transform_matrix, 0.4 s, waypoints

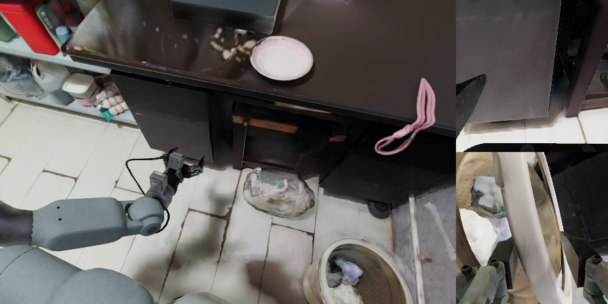R 175 -337 348, 86 33 -38, 47 -24 85, 40. L 457 366 407, 93 6 -37, 6 -100 0, 101. Camera 111 81 1195, 44 18 -88, 39 -92 0
right matrix: -0.187 0.467 0.864 0.175 0.913 -0.242 0.328 -0.337 0.362 0.850 -0.382 0.348; gripper: 0.040
left matrix: 0.371 0.060 0.927 0.457 0.019 -0.998 0.057 0.366 0.929 -0.003 -0.371 0.407; gripper: 0.101

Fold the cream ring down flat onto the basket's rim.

right matrix: -0.186 0.465 0.866 0.163 0.913 -0.245 0.327 -0.342 0.364 0.851 -0.379 0.322
left matrix: 0.371 0.059 0.927 0.457 0.020 -0.998 0.056 0.366 0.928 -0.002 -0.372 0.407
